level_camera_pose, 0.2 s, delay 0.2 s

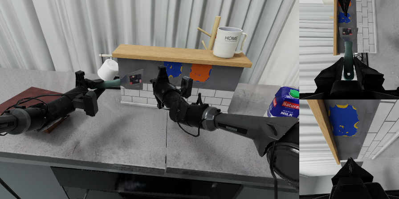R 24 305 557, -36 4 93, 4 100 -2, 0. L -174 314 528, 54 4 84, -2 100 -3, 26. Camera 503, 1 58 82, 100 -2 0
R506576389464504593504600498000 L457579382554504584498600497026

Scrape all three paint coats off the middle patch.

R506576389465503594502600498000 L453581383550506586499600494000
